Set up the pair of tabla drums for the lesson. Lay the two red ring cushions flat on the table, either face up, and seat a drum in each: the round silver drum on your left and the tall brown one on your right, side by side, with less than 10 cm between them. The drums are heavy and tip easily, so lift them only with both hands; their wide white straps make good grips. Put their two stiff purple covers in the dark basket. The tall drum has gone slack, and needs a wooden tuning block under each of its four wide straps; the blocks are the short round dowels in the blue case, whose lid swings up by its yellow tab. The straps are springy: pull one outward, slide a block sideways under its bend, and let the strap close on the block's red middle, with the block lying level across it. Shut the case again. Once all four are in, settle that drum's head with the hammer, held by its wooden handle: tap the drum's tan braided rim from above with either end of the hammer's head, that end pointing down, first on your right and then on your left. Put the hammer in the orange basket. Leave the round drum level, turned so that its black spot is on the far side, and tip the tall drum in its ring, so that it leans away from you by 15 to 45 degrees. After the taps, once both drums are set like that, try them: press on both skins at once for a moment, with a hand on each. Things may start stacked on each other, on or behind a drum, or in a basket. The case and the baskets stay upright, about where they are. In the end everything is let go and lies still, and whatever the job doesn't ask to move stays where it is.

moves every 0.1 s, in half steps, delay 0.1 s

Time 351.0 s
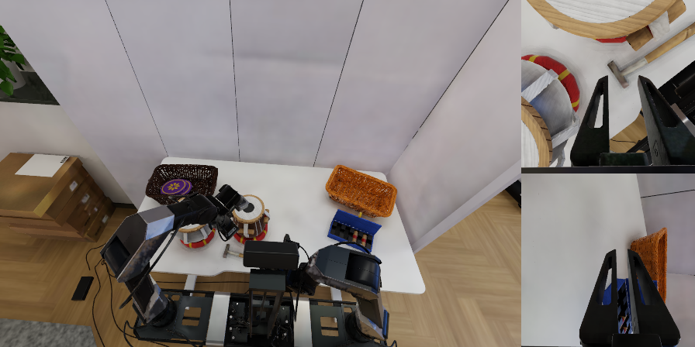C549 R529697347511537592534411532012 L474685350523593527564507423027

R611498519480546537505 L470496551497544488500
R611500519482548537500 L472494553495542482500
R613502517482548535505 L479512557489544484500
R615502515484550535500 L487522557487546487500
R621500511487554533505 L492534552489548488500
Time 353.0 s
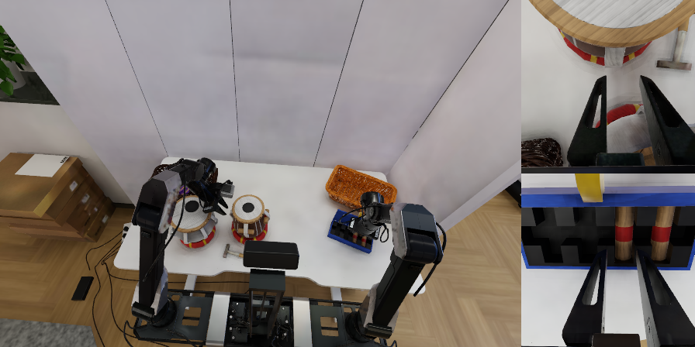C549 R601712357508598520591501459026 L468691369551585491488497401029

R506504494
R506504492
R506502494
R504500496
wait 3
R502518502 L508510504502500500500
R504538506 L516520507506500500500
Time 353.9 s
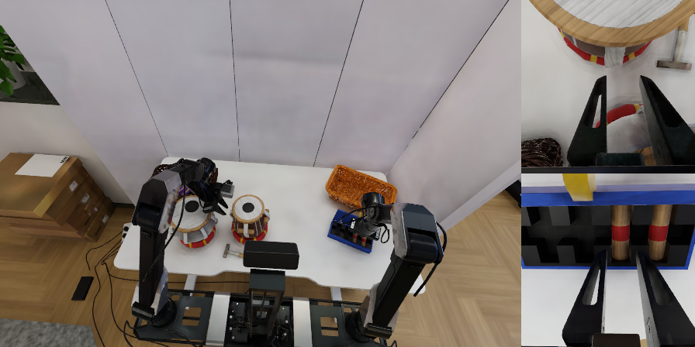C549 R601713357508598520591501458026 L468691370552585492488498401029

R504552504496500498500 L522526505
R502554504 L524528499504500502500
R500542504 L520524497
R500530502 L516520493
R500514500500500500483 L510510496498502500471
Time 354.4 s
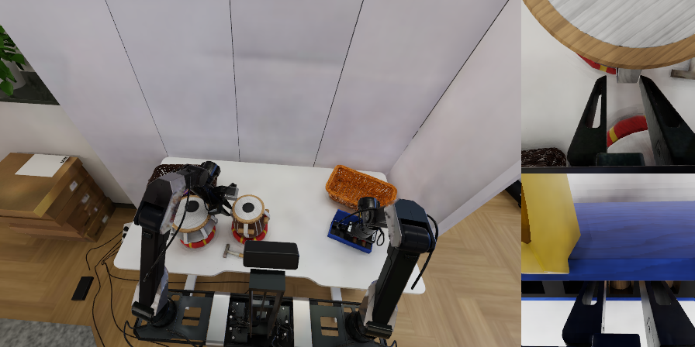C549 R602723358509598519591500458026 L472696371552585496490502401029

R500506500500500500483 L506506498498502500471
R500502500500500500491 L504502500500502500485
R500502500500500500493 L504504500500502500486
R500502500500500500493 L504504500500502500486
R500500500500500500493 L504502500500500500486
R500486502 L502504492500486500490
R502470506 L499502484500474500490
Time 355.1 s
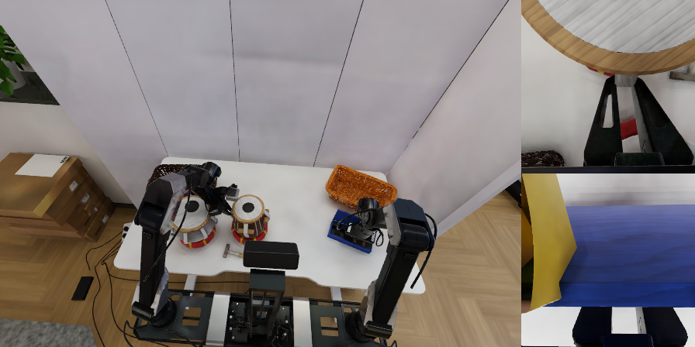C549 R602724358509598519591500458017 L472697371552585497491501400015

R498442502500498498490 L499502472500462502490
R494420504502498496490 L496502462498456502490
R465426490507484474490 L496500458498456502490
R435444479510470454490 L498500458498456500490
R406472468514460449490 L500500458498456500490
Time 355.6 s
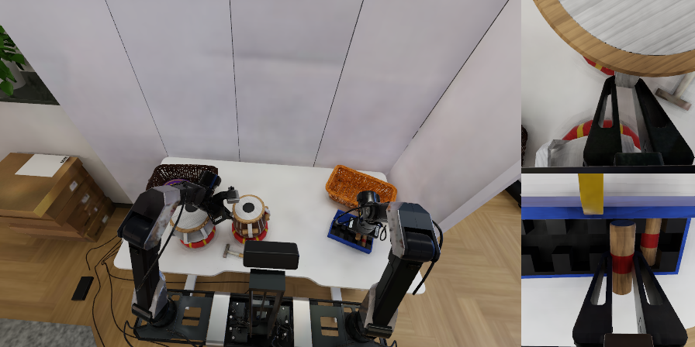C549 R601711357521596520592487462017 L472697366550585516528502404015

R403490470518456451490 L502502458498458502490
R397498475522454457490 L506502458498458502490
R389498483524450461490 L512502457496460502490
R381494489526448463490 L516502461496460500490
R373494492526448465490 L518502463498460500490
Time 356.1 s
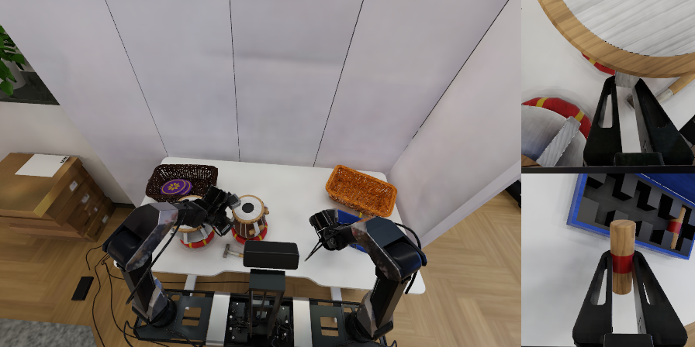C549 R577707352546574550588453489017 L474697359539586534564501424015

R375494486524448463490 L521502467498462500490
R381490481524450461490 L525502469496462500490
R387488477522450459490 L527500475498460500490
R389488477522450459490 L529502477498460502490
R393490481518450459490 L533502482498460500490
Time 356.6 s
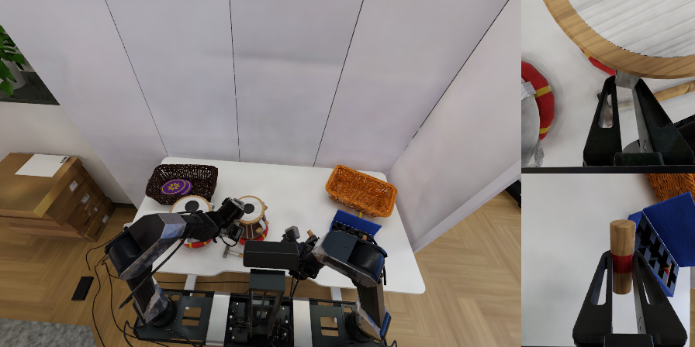C549 R550704349539543582565424509017 L479697353523586545589500454016

R395494483514452461490 L537502486498460500490
R411496484513460467490 L538504494500460500490
R421498488511466471490 L540504498500460500490
R432494491511470471490 L536504502500464500490
R436490493511472473490 L532502505500472500490
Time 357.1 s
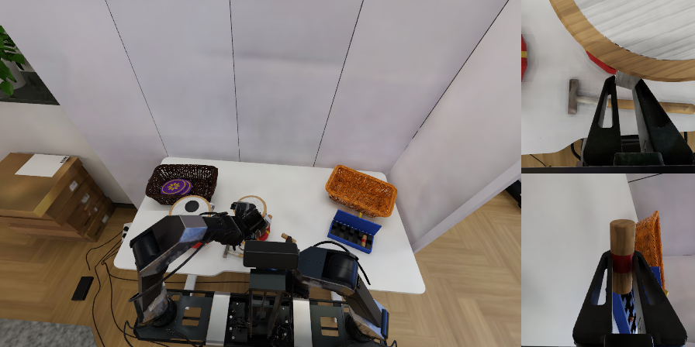C549 R527701347517523596530406517017 L486697351505587550600500491016

R438486495509476476490 L518502505500486500516
R434484495509476476490 L506502506500496498516
R424480499511480481490 L500500506500498498512
R418480502509484488490 L496498502
R430488505506492496490 L494480496498508500500
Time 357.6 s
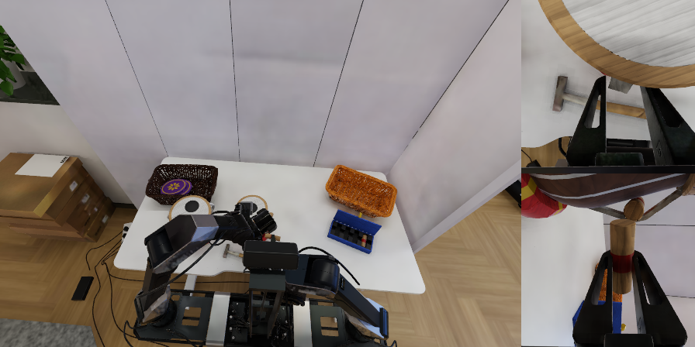C549 R511697346502512599502401512017 L489697351500586550600500500030

R444494505 L489462488496518500500
R468500501 L487452489496520498500
R484498499 L490448490498520498500
R494498498 L492468496498510498500
R496498498 L494484500
